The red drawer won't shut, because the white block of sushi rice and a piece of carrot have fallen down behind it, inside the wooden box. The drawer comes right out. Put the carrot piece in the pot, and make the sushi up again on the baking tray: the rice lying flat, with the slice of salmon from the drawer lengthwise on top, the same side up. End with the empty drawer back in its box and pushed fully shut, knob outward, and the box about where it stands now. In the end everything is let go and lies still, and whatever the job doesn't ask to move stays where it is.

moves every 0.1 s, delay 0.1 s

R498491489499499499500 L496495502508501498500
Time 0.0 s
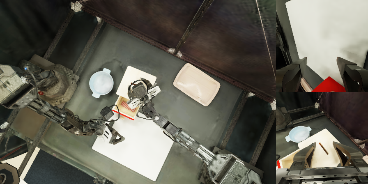C585 R497713281457553573583492555060 L478734217572566477443574536059

R496482478499498498500 L492489505516501497500
R493478469495494496500 L489484504519502495493
R492478465492490494500 L491477501518501494493
R493484468490489494500 L493476503518501494492
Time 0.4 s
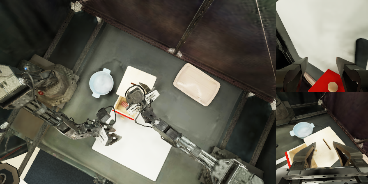C585 R495711272457561566576486563060 L474732220574567491448565555053

R494488471489490495500 L493476502519501494500
R493491471488490494500 L492476503519501494494
R491491470488490494500 L492476503519502494500
R488491468489489495490 L493477504519502494494
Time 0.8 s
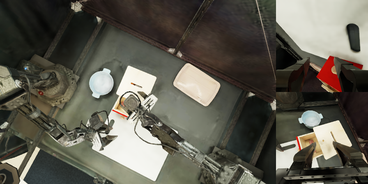C585 R494713261458575550563485576060 L470726222577563506453550573046

R488494466489488494490 L494477505519502494500
R488496464489488494487 L494477507519503493493
R488498463489488493491 L494479508520503494495
R488500464490489493488 L495479511520503494492
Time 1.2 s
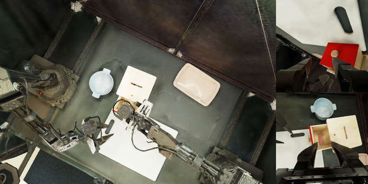C585 R491715247461587530547491588042 L467719226582553520459530586037

R489504466491489492492 L496480514520503494494
R491501479494493496500 L498480521521503494490
R494498493497497499500 L499480527522504494492
R496495501 L506480540518504494486
